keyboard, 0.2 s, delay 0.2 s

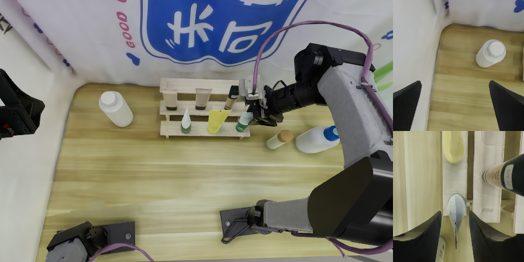R 184 518 217, -64 77 1, -1 -2 100, 35. L -310 348 157, -8 55 83, 99 -1 10, 87. Camera 663, 6 95 31, 100 -6 0

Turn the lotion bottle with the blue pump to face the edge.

R> d2 r10 w2 i1 l1
